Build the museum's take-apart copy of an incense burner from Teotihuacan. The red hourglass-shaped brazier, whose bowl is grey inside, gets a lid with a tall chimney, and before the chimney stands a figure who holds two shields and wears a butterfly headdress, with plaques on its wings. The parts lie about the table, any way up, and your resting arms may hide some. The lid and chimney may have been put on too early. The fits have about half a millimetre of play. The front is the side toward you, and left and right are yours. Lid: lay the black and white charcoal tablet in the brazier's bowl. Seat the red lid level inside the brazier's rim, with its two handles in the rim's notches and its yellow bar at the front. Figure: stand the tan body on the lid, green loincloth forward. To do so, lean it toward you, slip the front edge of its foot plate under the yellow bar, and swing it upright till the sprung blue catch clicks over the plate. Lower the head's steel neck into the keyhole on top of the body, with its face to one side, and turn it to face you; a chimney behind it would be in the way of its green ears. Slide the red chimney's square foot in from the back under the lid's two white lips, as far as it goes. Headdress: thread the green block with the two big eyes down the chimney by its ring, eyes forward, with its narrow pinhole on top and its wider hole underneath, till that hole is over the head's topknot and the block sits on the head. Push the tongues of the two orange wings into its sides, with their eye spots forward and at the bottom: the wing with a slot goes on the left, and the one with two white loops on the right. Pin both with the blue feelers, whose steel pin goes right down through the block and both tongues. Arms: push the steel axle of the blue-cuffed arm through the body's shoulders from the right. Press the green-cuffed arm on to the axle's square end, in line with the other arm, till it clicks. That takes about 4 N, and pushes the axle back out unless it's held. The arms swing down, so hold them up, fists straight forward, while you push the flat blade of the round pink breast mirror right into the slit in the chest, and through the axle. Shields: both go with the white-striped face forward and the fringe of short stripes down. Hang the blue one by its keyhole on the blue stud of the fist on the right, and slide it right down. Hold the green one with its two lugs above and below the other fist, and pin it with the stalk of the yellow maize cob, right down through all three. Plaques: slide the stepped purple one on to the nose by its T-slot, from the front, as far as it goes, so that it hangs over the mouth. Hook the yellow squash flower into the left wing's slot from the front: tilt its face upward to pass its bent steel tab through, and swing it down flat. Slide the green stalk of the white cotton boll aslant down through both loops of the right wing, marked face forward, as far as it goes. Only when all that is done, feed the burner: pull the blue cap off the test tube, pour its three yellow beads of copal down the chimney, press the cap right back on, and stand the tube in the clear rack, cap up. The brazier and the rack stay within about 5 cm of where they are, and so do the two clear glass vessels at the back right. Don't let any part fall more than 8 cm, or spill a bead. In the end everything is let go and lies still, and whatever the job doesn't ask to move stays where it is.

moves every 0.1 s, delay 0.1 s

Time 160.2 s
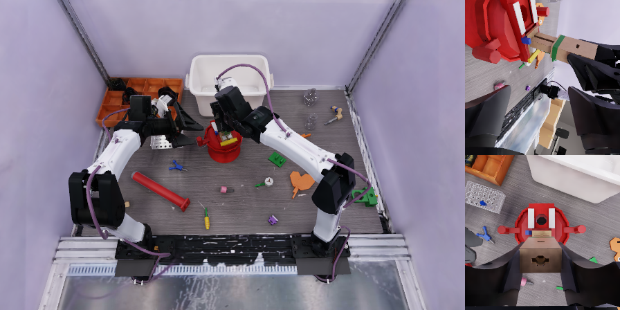C560 R496677387471559576593499536046 L470684378582545536545411506086

R499500506499501499490
R498500508
R498501509
R497501511500501500490
R496501510
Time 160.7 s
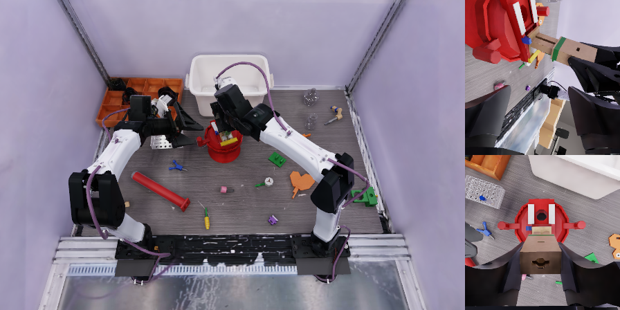C560 R496677386472561574593498537046 L470684378582545536545411506086

R495501509
R495501508500500501490
R495501508
R495501508499501500490
R495501508
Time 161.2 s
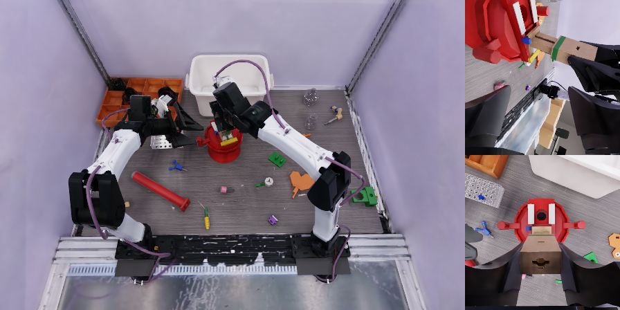C560 R496677387473563572593498537046 L470684378582545536545411506086

R495501507499501500490
R496501507
R496501507
R496501506500501501490
R496502507499501501490
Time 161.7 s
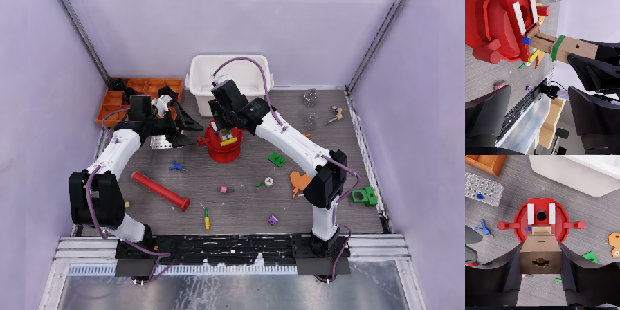C560 R495677388473565571593498537046 L470684378582545536545411506086

R496502507
R496502507499501501490
R496501506499501501490
R496501506
R496502506499501501490
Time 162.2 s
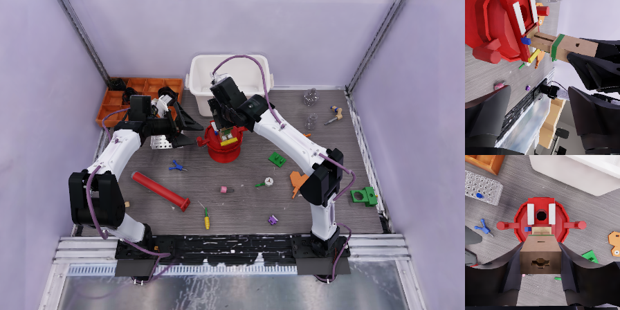C560 R495678389474567569593498537046 L470684378582545536545411506086

R496502506499501501490
R496502506
R496502506498501500490
R496502506
R496502506
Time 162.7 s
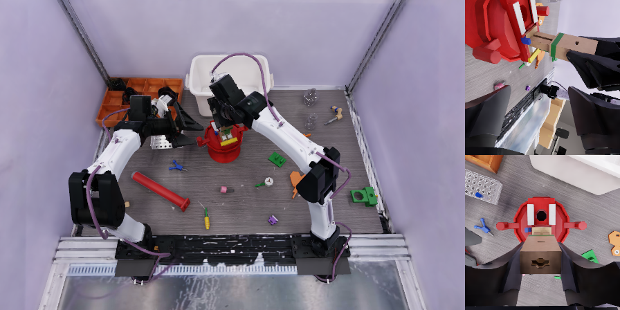C560 R495678390475570567593498537046 L470684378582545536545411506086

R497502505499501501490
R497502505499501501490
R496503505498501500490
R496503506
R496504505
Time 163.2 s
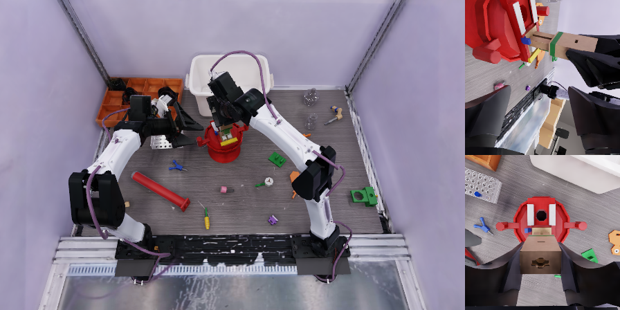C560 R494678390476572565593498537046 L470684378582545536545411506086

R497504505499501501490
R497504505499501501490
R496505506498501500490
R496505506
R496505505
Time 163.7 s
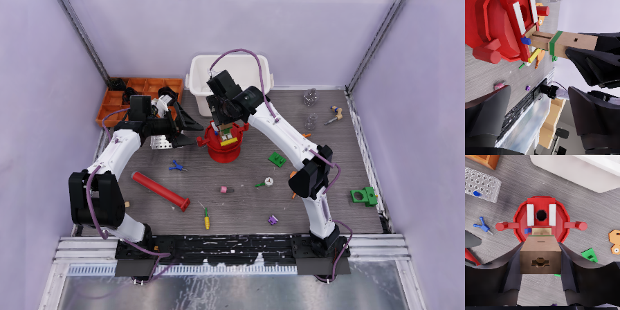C560 R494679391476573564593498537046 L470684378582545536545411506086

R497505504
R497504504
R497504503
R498504503
R498504503
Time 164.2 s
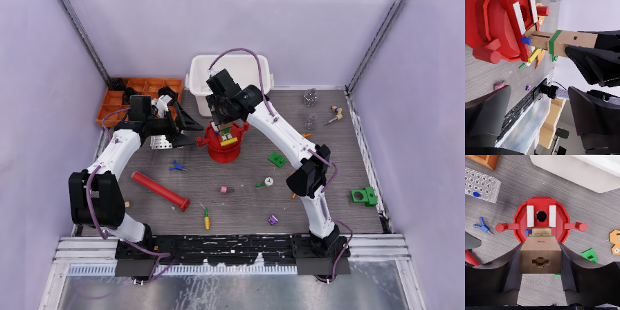C560 R494679391476573564593498537046 L470684378582545536545411506086

R498504502
R498503502
R498503502
R498503501
R499503501
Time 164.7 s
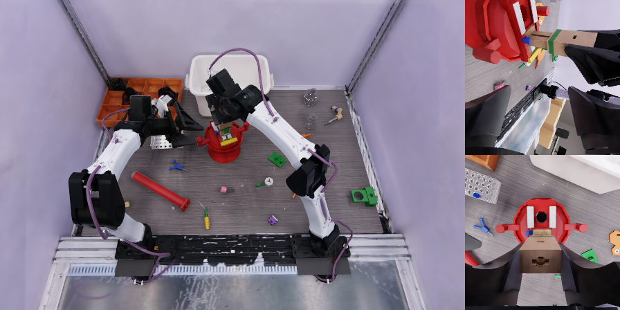C560 R494679392476573564593498537046 L470684378582545536545411506086

R499503501
R499503501
R499503501
R499503501
R499503501
R499503501
R499503501
R499503501
R499503501
R499500500 L492508509508496509469
R499498500501500500490 L485516518517491518469
R499498500501500500527 L470526523526486529478
R499498500501500500527 L458532525533482536500
R501499498500500499524 L446529522536480542500
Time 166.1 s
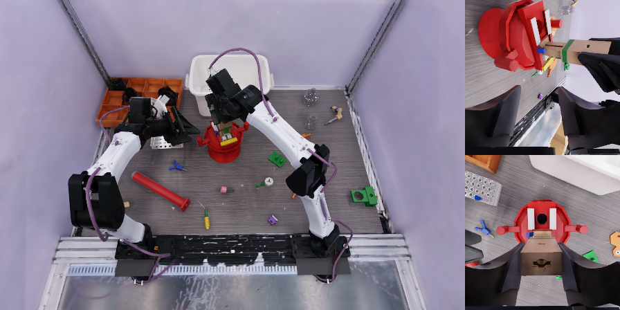C560 R491679395474570567593500536071 L465692381569553550561421500056

R509498489497500496500 L438524522537478545500
R514494482496500495500 L430513525538475546500
R516491478496500495500 L425505528539473547500
R519487476496500495500 L428509528534474544500
R521483474496500495500 L432514527529474541500
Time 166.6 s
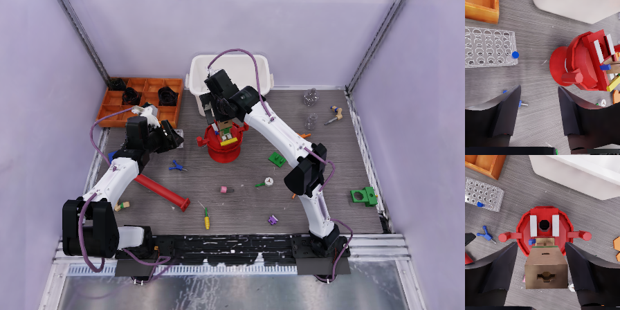C560 R491681395475571566594499535072 L443704385524552582593462496056

R521476471497500496500 L439515523524475536500
R520469468498499497500 L443513521521476532500
R511458468500496503500 L450513514516479527500
R502450469502492509500 L456513508513481524500
R498440465505485517500 L461507502511482521500
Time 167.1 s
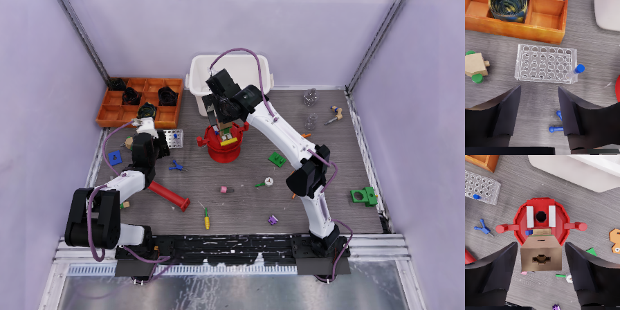C560 R494676391475572565593499536072 L425717389488541591599497514056

R496435461506479523500 L464502499511483519500
R499432459511471528500 L466498495511483517500
R501431463516465532500 L467497492510483516500
R501446480519464529500 L471500488508485514500
R500458495522465526500 L475502486505486513500
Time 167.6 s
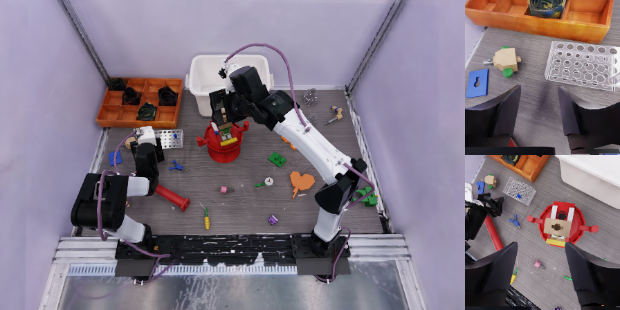C560 R496658380440551562578522558072 L414722387466531589594515530056

R495474510524467521500 L479500486505488511500
R495489516524468517500 L481498487505489510500
R501497517522472513500 L483496488505490508500
R506497516521475510500 L484496489504490508500
R507498511521477508500 L486497490503492506500
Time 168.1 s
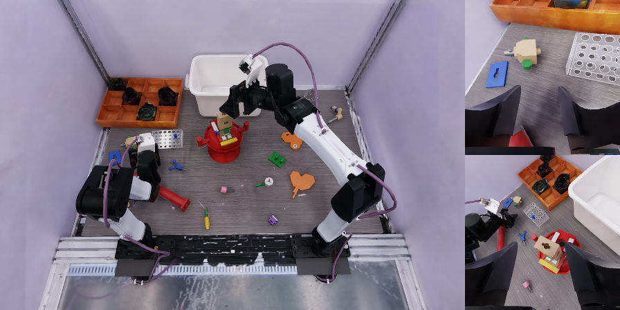C560 R498656390419525553558521579072 L408724383456526586589523539056

R507503507520478506500 L487500490502493506500
R508508502519479504500 L488503494501495504500
R509509500519480503500 L487504499501495503500
R510510497520481502500 L487502504501496502500
R511512495520481502500 L487500507502496502500
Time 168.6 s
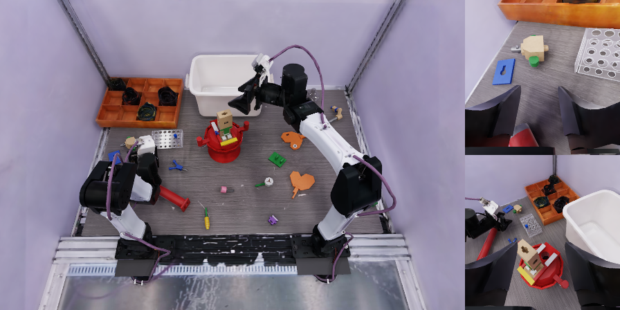C560 R503656398409507542542506591072 L406726381452524584587528541056

R513511491528479502500 L488497510503497501500
R515508488535477502500 L490494513504497501500
R514528482533477500500 L493492512504498501500
R512547478529479499500 L495492510504498501500
R507556476516483497500 L496493507504498501500
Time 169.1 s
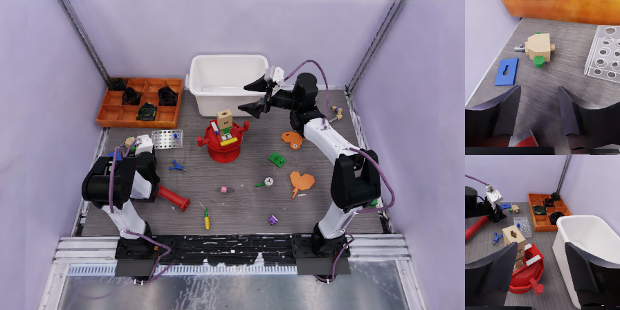C560 R510663397403492522523474594072 L403728383449525583585529543056

R504555479507487497500 L496493506503498501500
R502532485503491497500 L496493505503498500500
R502515489502494498500 L497492506504499500500
R502508492501496498500 L497494505503499500500
R503508494499497498500 L498495503
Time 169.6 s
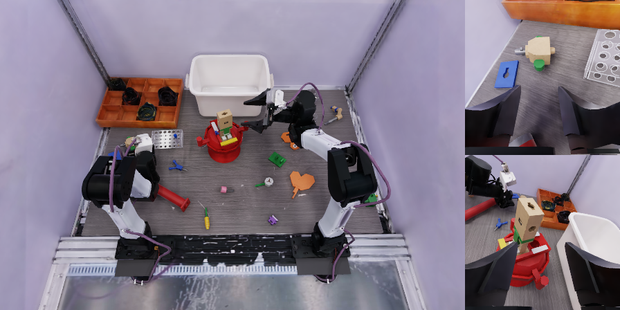C560 R510674393401492512514466593072 L402727383449524583585529544056

R503510494497498498500 L499497502
R503511494496498498500
R502511494496498498500
R501508495496498498500
R500505497497499499500
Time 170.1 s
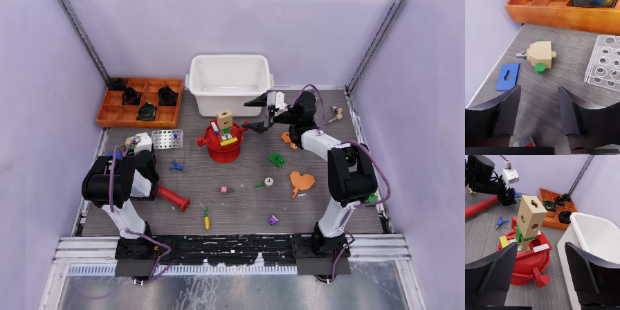C560 R511676392401493510512466593072 L402726384449523583585528545056

R500502498
hold
hold
hold
R500498500
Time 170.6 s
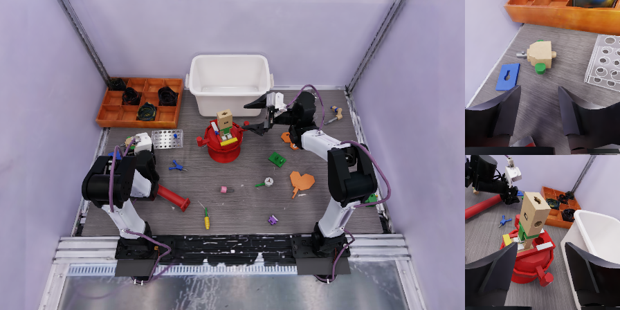C560 R511677392401494510511468594072 L402726384449523583585528545056

R500498500
R500498500
R500498500
R500498500
R500498500
R500498500 L496503506500500500487
R500497500 L492505512501501500487
R500497500 L492505511500501500490
R500498500 L493506512
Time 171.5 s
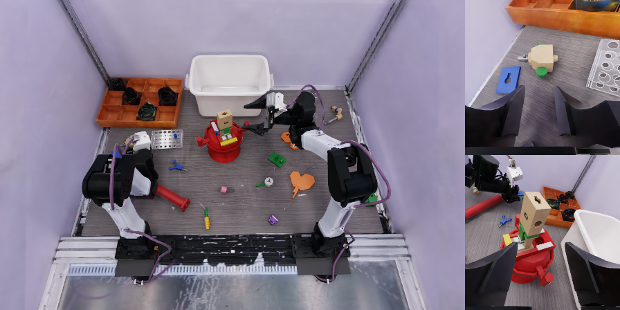C560 R511677392401494510511468594072 L399727387448522582584528546043

R500498500 L496504511
R500498500 L496505513
R500498500 L497507508
L498506506
L498505506
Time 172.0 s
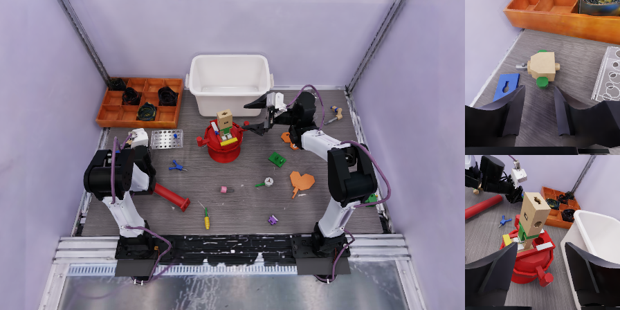C560 R511677392401494510511468594072 L397728390448522583585528545043

L497504508
L498505506
L498505506
L498505506
L499505505
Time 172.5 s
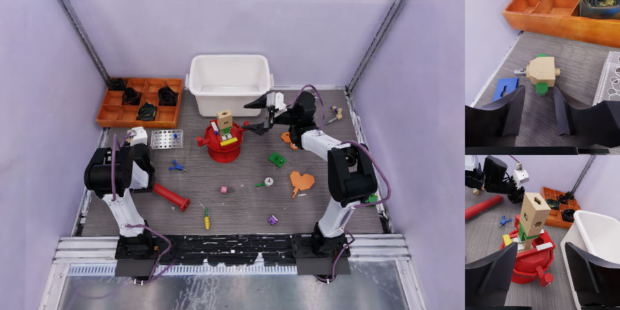C560 R511677392401494510511468594072 L396728393449522583585528545043

L499505502
L501505500
L501505499
L501505499
L501505499
L501504499
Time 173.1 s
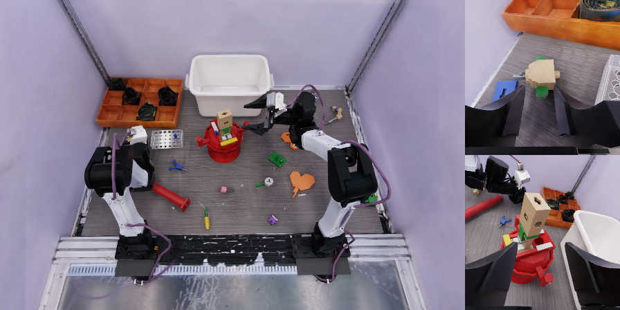C560 R511677392401494510511468594072 L396729394449522583585528545043

L501502499
hold
hold
L500500499500500500464
L500501499500500500464
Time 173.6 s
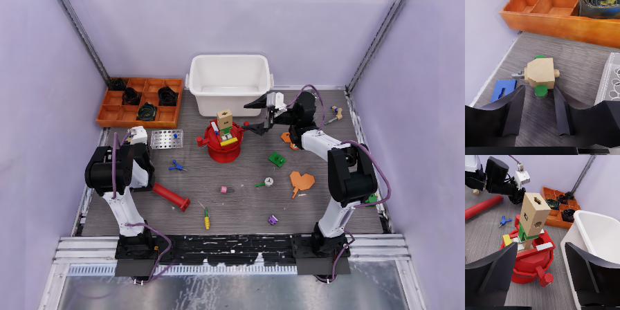C560 R511677392401494510511468594072 L396729394449522583585528545031

L500501499500500500475
L500501499500500500489
L500501499500500500489
L500501499500500500489
hold
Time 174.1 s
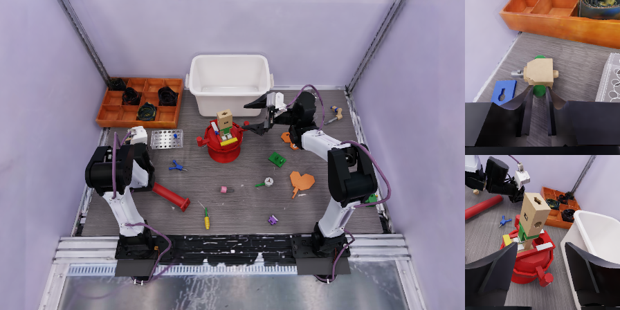C560 R511677392401494510511468594072 L396729394449522583585528545018

hold
L500494498
L500486498
L501475498
L501465498
L500462499
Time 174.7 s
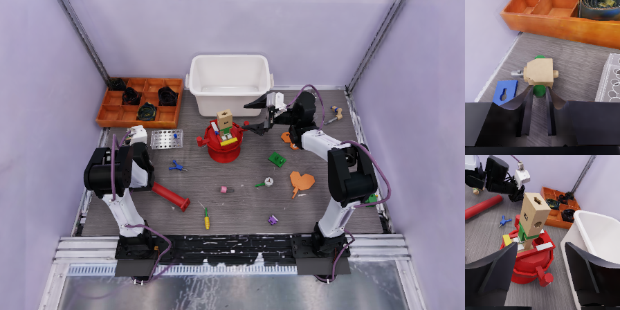C560 R511677392401494510511468594072 L396725394449522583585528545018

L500468500
L500482500
L500489502
L500490503
L500487505
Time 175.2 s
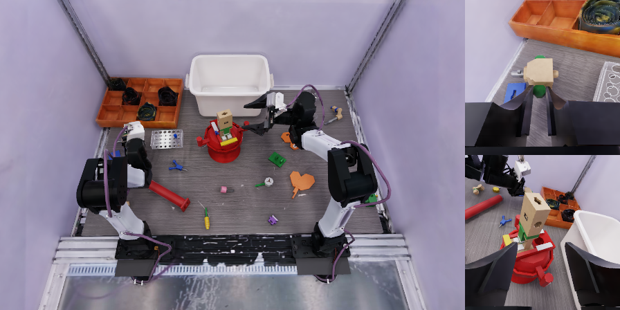C560 R511677392401494510511468594072 L396721392449525582585529544018

L500484506503500500490
L500482507504500500490
L500483506504500500490
L500488505503500500490
L500496502
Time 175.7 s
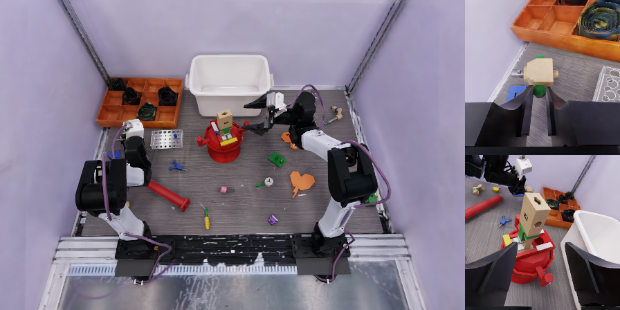C560 R511677392401494510511468594072 L396717394449522583585528545018

hold
L500503499
hold
hold
hold
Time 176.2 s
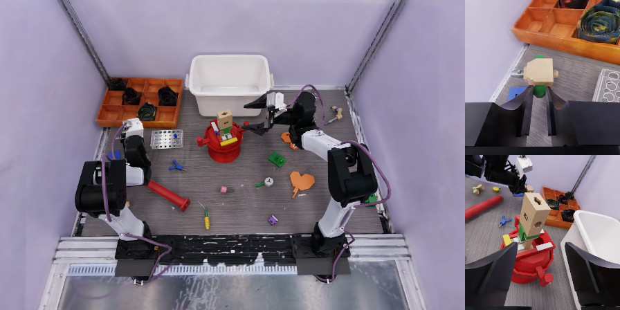C560 R511677392401494510511468594072 L396717393449523583585528544018

R500499500500500500514 L508500502504497493490
R500499500500500500514 L516498504507495486490
R500499500500500500510 L534488510513495478490
L548476515518495473490
L560462516523496470490
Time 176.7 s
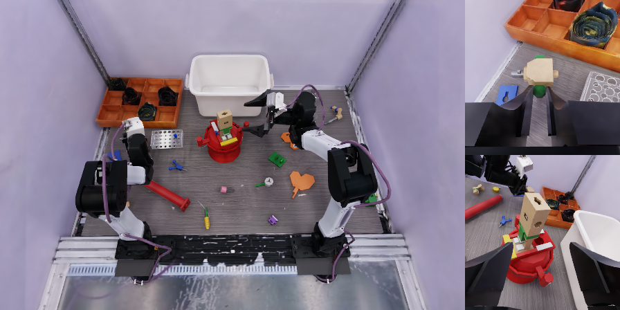C560 R511677392401494510511468594086 L404715396452524584588512547018

L563456515524496468490
L562455508523495466490
L560456503521495465490
L559456497520496464490
L557455493519496464490
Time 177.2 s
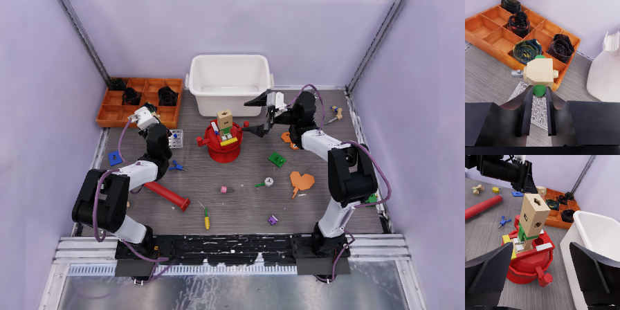C560 R511676392401493510511467594086 L429697402461515591585469542018

L555454487518497463490
L554453483517498462490
L550450478516498461490
L548449474516499460490
L547447473515500459490
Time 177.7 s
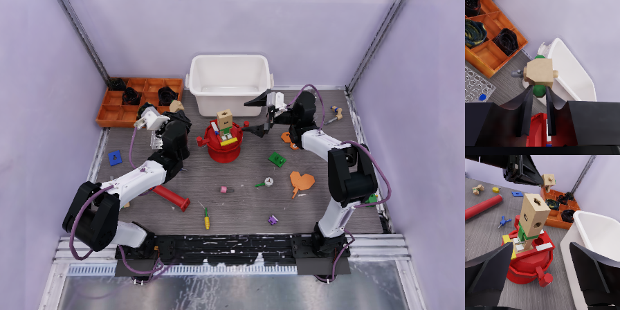C560 R511676392401493510511467594086 L456673396472507596558422523018

L547447473515500458490
L553453480513501458490
L559458486512502460490
L564471492509503466490
L567486497506504472490
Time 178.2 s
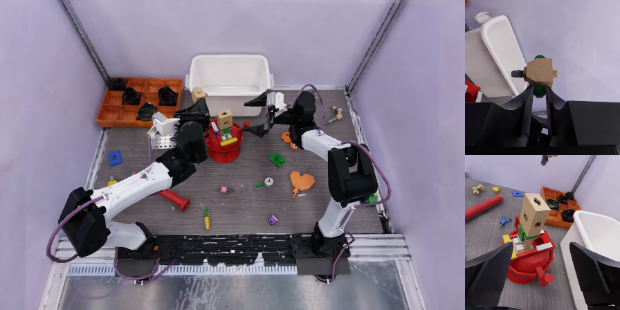C560 R511676392401494510511468594086 L480649387482500598512401502018

L551509499502503483490
L532522500500502490490
L512527501499499496490
L504528501498498500490
L504529500497498502490
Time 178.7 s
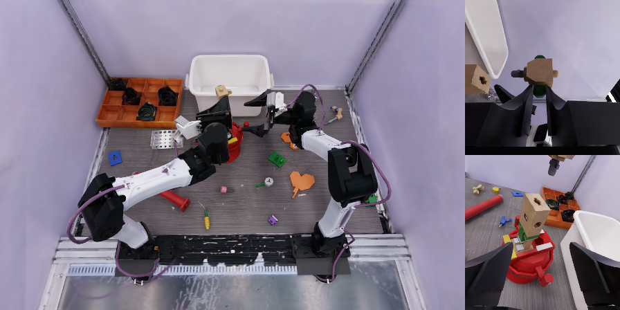C560 R511676392401494510511468594086 L493649386486499599495400498018

L504529500496499504490
L505527500496499504490
L505525500496500504490
L505525500496500504490
L505525500496500504490
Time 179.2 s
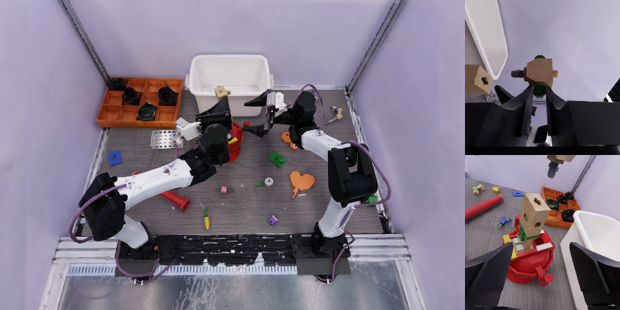C560 R511676392401494510511468594086 L492651386485499599495400499018

L504523500496500504490
L503516500498500503490
L500507500
hold
L499498500
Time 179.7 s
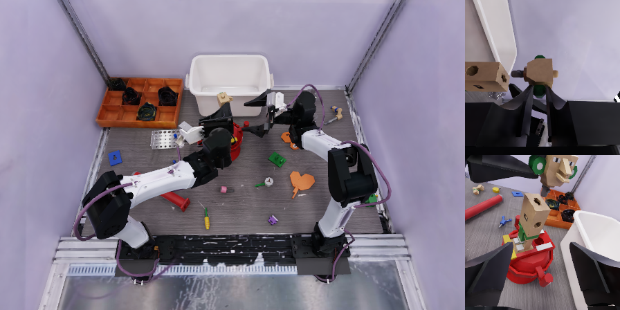C560 R511676392401494510511468594086 L494657386486502599499400502018

L499497500
L500497500
L500498500
hold
hold
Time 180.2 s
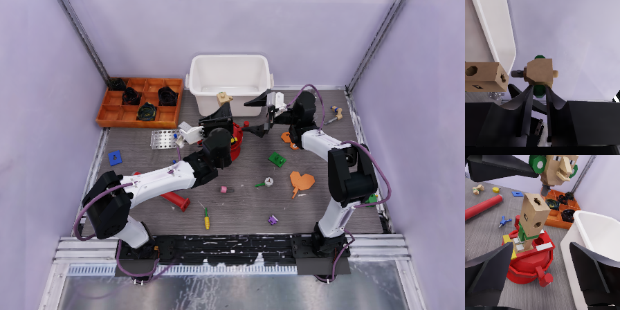C560 R511676392401494510511468594086 L494657386485502599498400501018

hold
hold
L501501498
L502503497
L502505495
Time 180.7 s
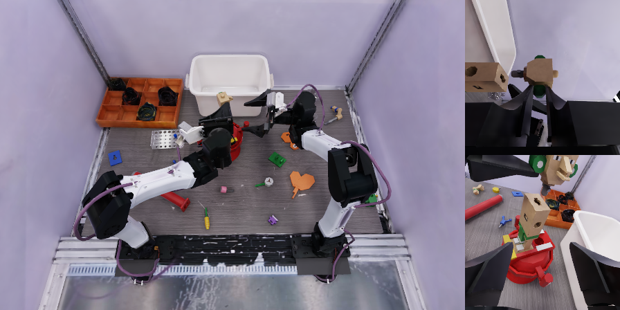C560 R511676392401494510511468594086 L494657386485501599498400501018

L503507494
L502509496
L501508497
L500508499
L500508500
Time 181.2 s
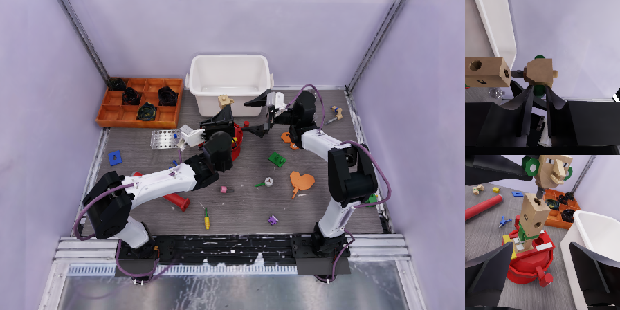C560 R511676392401494510511468594086 L494658384485501599498400501018

L501507500
L501505500
L501505500
L500505500
L501505500
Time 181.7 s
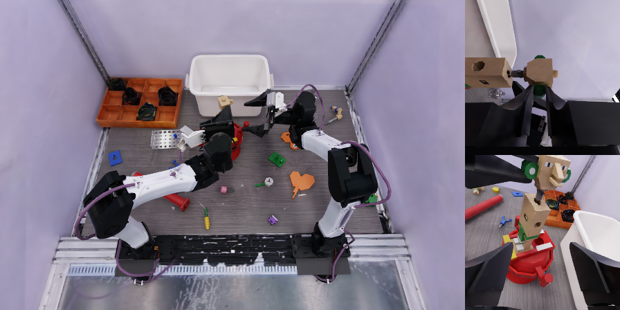C560 R511676392401494510511468594086 L494659384485501599498400501018

L501504500
L501503500
hold
hold
hold
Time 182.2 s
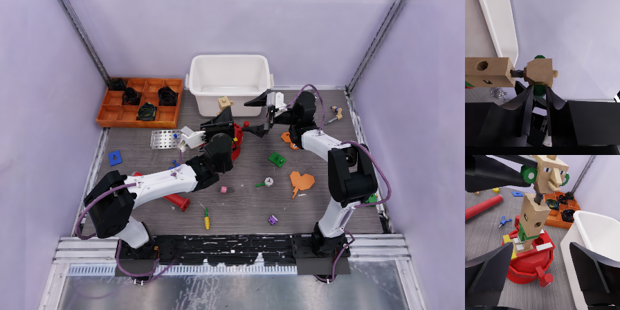C560 R511676392401494510511468594086 L495660384485502599499400501018

hold
hold
hold
L499501500
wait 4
L500500500
L500501500
L500502500
L500503501
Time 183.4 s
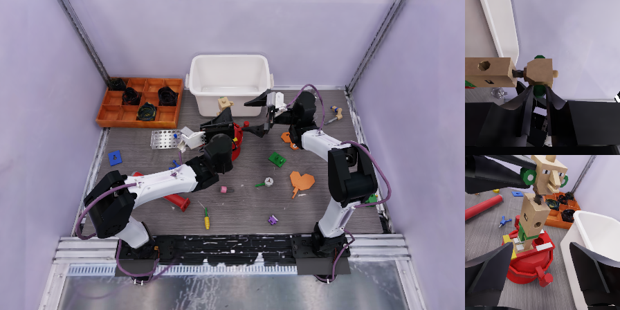C560 R511676392401494510511468594086 L494660384485501599498400501018

L500503501
L500503501
L500503501
L500503501
L500503501
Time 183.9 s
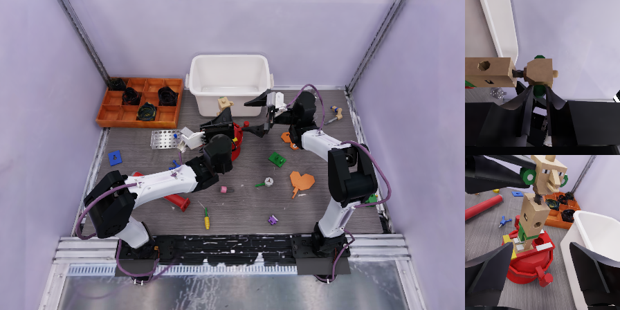C560 R511676392401494510511468594086 L494660384485501599498400501018

L500503501
L499503500
L499501500
hold
hold
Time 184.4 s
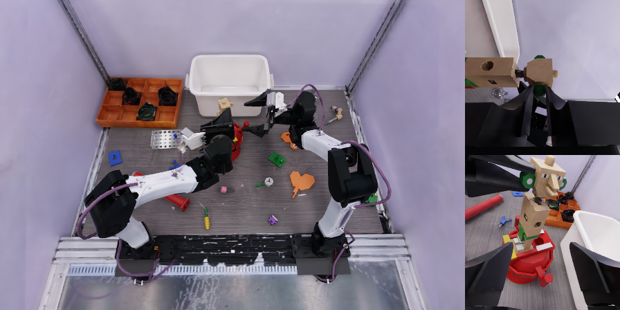C560 R511676392401494510511468594086 L494662384485502599499400501018

hold
L500502500
L500505500
L501505500
L501507500
L501507500500499500490
L501506500
L501506500
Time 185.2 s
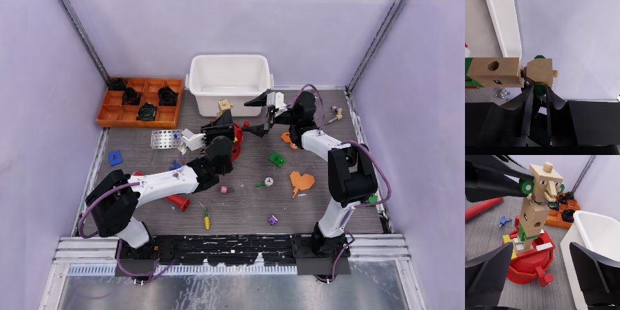C560 R511676392401494510511468594086 L495664384485502599500400502018

L500505499
L500503499
L500503499
L501503499
L501503499
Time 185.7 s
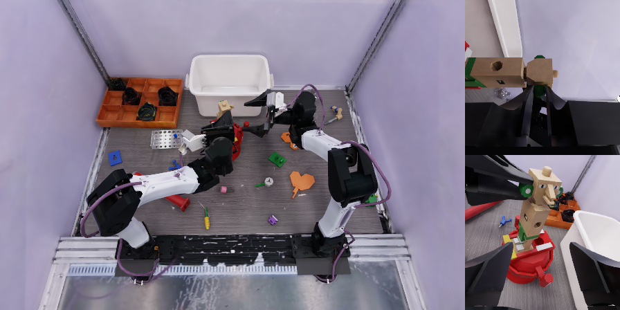C560 R511676392401494510511468594086 L495665384485502599499400502018

L501503499
L501503499
L501503499
L501503499
L501503499
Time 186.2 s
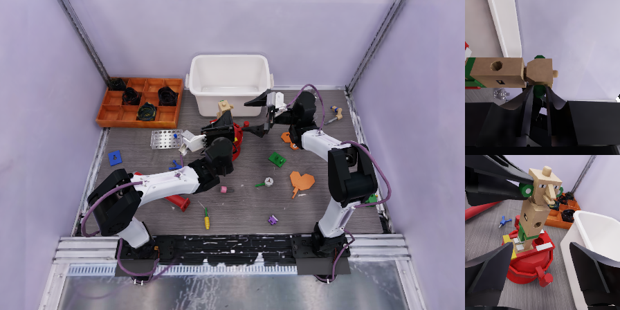C560 R511676392401494510511468594086 L494665384484501599498400501018

L501503499
L501503500
L501503500
L501503500
L499502501499506501490
L497502502499511501490
L496502502499517501490
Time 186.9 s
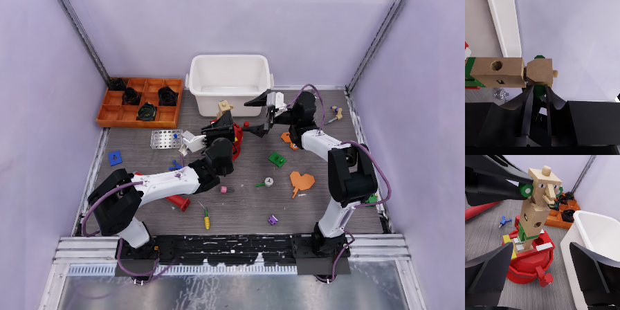C560 R511676392401494510511468594086 L494665384486501599497400500018

L498502501499521502490
L498502501499523502490
L499502502499523502490
L498502501499524502490
L499502500499524502490
